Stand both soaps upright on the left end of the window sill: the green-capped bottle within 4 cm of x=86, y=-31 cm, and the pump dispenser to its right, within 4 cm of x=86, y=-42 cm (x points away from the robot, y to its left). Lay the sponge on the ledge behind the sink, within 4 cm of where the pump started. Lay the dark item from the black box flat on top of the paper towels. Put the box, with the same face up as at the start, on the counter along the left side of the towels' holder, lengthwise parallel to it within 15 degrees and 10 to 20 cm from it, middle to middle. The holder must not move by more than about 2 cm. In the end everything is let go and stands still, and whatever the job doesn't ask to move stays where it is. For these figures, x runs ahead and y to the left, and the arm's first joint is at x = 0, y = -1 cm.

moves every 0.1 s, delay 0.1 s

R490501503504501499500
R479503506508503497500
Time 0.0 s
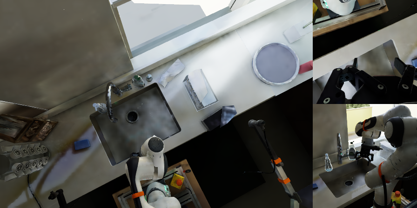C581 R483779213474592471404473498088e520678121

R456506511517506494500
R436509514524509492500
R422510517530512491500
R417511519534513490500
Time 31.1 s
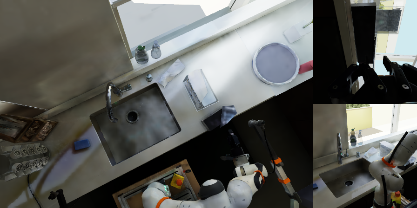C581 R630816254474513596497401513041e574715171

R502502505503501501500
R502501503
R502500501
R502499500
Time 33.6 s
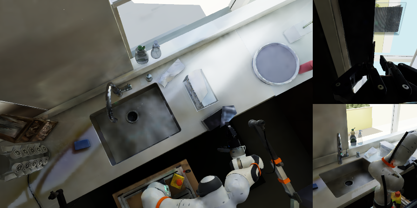C581 R626815267474509596498400509023e574716175

R501504503498501499477
R500502502499500499487
R499501501499500500495
hold
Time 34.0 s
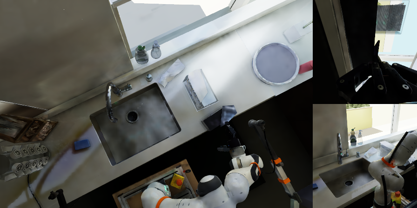C581 R626816268475510596498400509004e573716175

R500495499501500500500
R500489498503500501496
R498481494504500501496
R497474490506500502496
R495471488506500502496
R494470486506500502496
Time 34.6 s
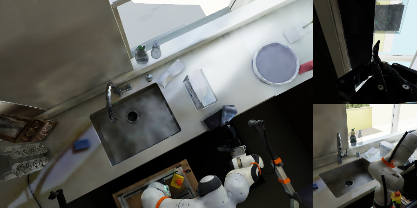C581 R627814268475509596498400508004e573715175

R494474487505500502496
R494478490505500502496
R494482492505499502496
R494484493504499502496
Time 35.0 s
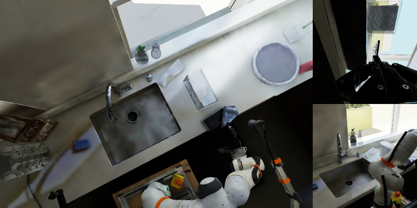C581 R626811266475508597498400507004e572713174

R495485493504499502496
R495486493504499502496
R496487494504500501496
R498491495
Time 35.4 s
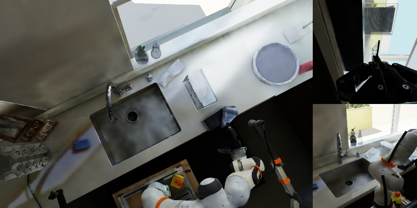C581 R625809265475505597499400505004e572713173

R499495498
hold
hold
R500502502
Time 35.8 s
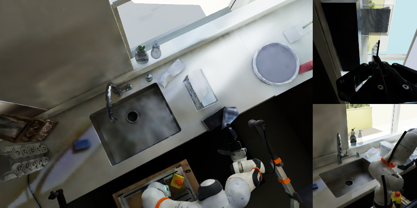C581 R625807264475503597499400503004e572712172

R500502502
R500502502
R500502502
R501502501
R501502501
R501502501
R501502501
R491497495499502500496
R480492490499505500496
R466473483498508500496
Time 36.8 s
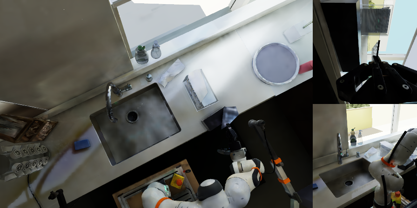C581 R624807264476502597499400502004e570709172

R455454478498511500496
R447433482497513499496
R442419487496513499496
R430424503495512499496
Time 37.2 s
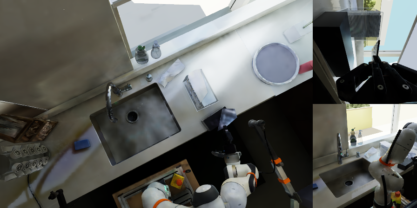C581 R614794260487501599500400501004e558696168

R421434517495510499496
R415455532495507499496
R414472542496505500496
R424486550496504499496
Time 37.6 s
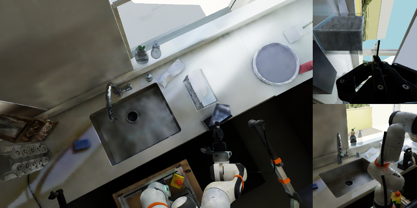C581 R591777270495503600500400503004e537681165

R435494555497503499496
R450499559498503499496
R462502563
R475505565
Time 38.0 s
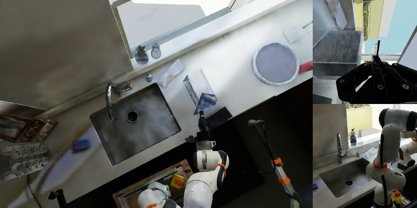C581 R571777286498505600500400505004e527678168

R484509570
R493517568
R499524565
R504530550
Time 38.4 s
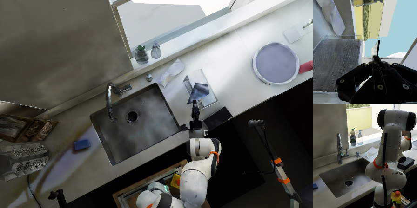C581 R564778303498505600500400505004e529681175

R507532536
R508528523
R508521516
R507510512
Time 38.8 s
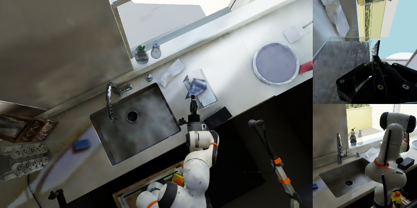C581 R564788309499507600500400507004e534686183

R506503511
R505501509
R505501508
R504501508
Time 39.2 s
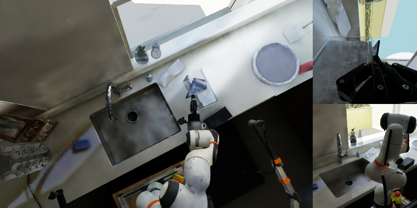C581 R565788310499506600500400506004e535688184

R504501508
R504501507
R503501505
R502501503
hold
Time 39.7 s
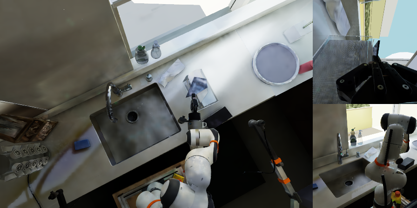C581 R566788312499505600500400505004e536688185

hold
hold
hold
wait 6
R499500498500500500525
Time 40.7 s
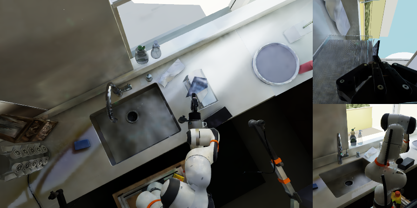C581 R566788312499505600499400505004e536689186

R499500498500500500525
R499500498500500500524
R499499498500500500514
R496497487500500500505
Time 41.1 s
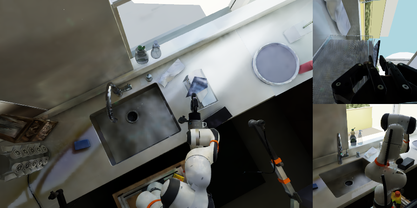C581 R566789312499506600500400506029e536688185

R492496475
R490488465497496495500
R490479459493493489500
R495466467487486479506
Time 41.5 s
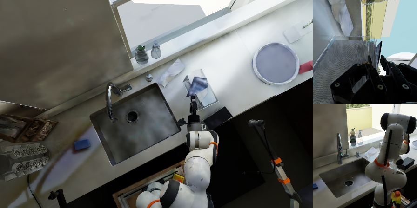C581 R564790306497508600497400508029e533686182

R501459475481482472506
R509457483478480467509
R514458488476480466500
R520465490476480466508
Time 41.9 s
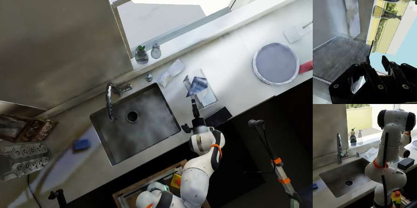C581 R565780299483530594464410523039e526680173

R524473491475481466500
R531482490476483466508
R536489488477484465500
R544498484478485464510
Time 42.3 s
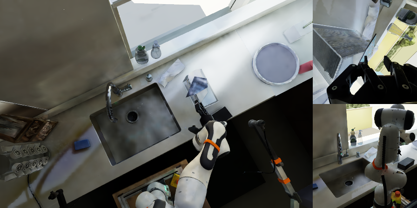C581 R571774295480559578430435530048e521677168

R551505480478485464506
R562516474478486463512
R571525470479487462507
R577533470479488462513
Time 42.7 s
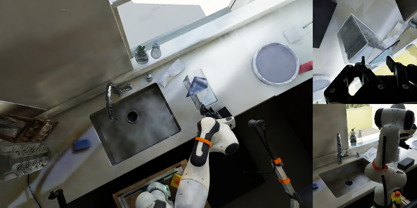C581 R587778286495580560407474527062e523677169

R579540471479489463507
R575544481478493470511
R570545490477497476505
R563545507476504486507
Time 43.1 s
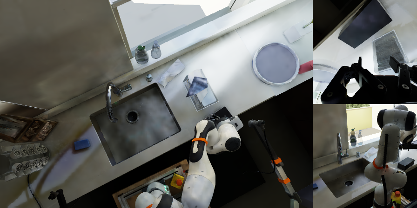C581 R608791275517591539402510519074e528681175

R560545522476510493500
R551542533478515500500
R546538539480517504500
R539533541483518506500
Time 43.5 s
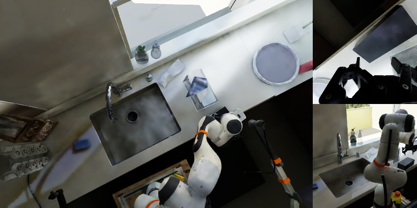C581 R620803278520597515405516526077e535691189

R535529540485518507500
R531525537487518507500
R527523535488517507500
R522520532491515506500
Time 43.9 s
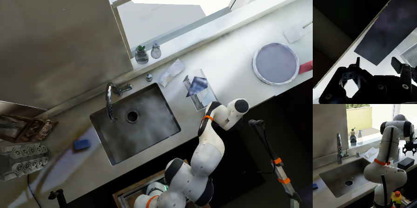C581 R625810285512599497409512540077e542706202

R520518529493513505500
R517514522496509503500
R515509516499506501500
R512506510500504500500
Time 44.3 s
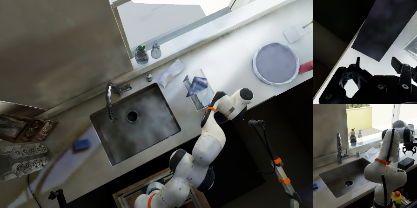C581 R628814291508599490412511546077e547719209

R509502507501503500500
R506501504
R505500503
R504501502
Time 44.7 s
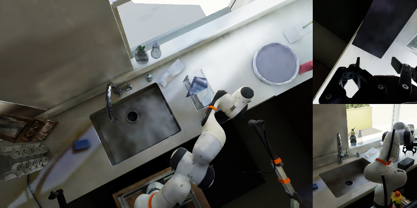C581 R630814292508599490413512548077e548723210

R502502502
R501502502
R499501502
R498500501
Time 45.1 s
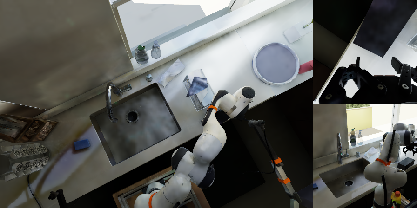C581 R631815293508599490413511549077e549724210

hold
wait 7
R499507498
R499515497
R499524496
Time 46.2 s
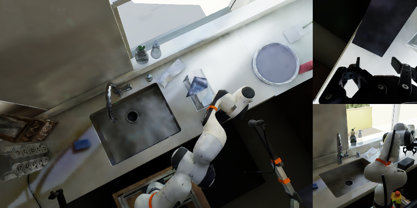C581 R630816293507599490413511549077e549724210

R500531497
R502531499
R503530500
R501521494502503498500
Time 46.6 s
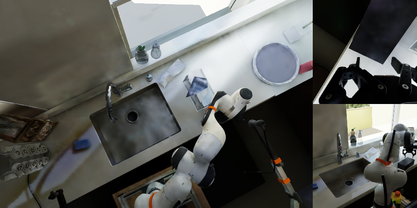C581 R629823291506599489413510549077e549725210

R499513488503506497500
R494507478504509497500
R489501468505512497500
R483496461506516497500
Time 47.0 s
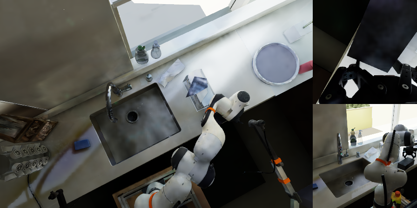C581 R630828288507599492417511555077e548722209

R476494454506519497500
R471495451505522497500
R468495449505525498500
R466496450505527498500
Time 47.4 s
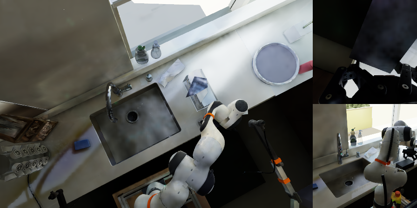C581 R625827278509600495430510571077e543711205

R465496451504528498500
R465496453504529498500
R464495455504530498500
R463495458504530498500
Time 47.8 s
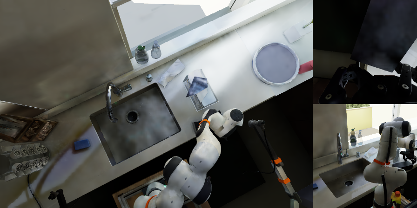C581 R617827266508600495453508588077e537701201

R462494460505531497500
R461494464505531497500
R459494466505531497500
R457494470505531498500
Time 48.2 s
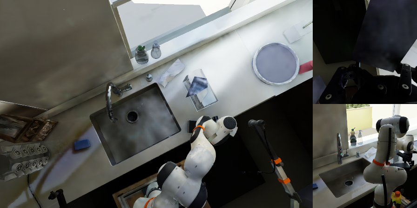C581 R608827256509599494482507598077e530694196

R456494473505531498500
R455494478505530498500
R455493482506529498500
R454493488505527498500
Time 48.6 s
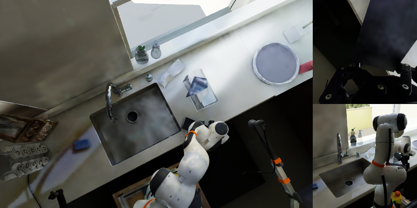C581 R597827249509599494513505599077e523688191

R450494493505526499500
R454494501505520499500
R467494502504516498500
R485493500504510497500
